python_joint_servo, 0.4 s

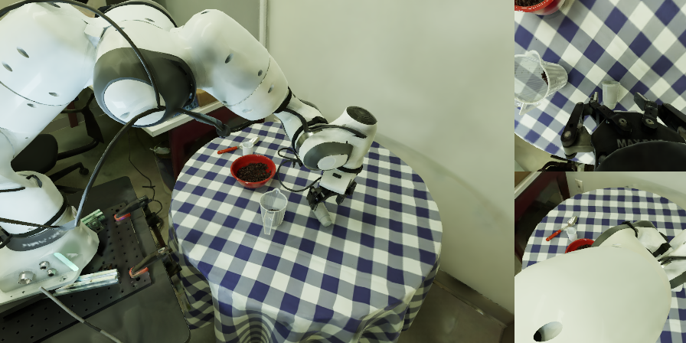R joints -31 54 14 -85 -7 137 90, 673 -207 49, 3 14 -99, 97 -26 -1, 82. Camera 194 -562 672, 41 64 -65, 84 -54 0
arm.servo_j([-0.539, 0.943, 0.249, -1.485, -0.124, 2.391, 1.562])
arm.gripper.move(0.082)

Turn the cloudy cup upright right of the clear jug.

arm.servo_j([-0.194, 0.908, -0.053, -1.526, -0.348, 2.391, 1.894])
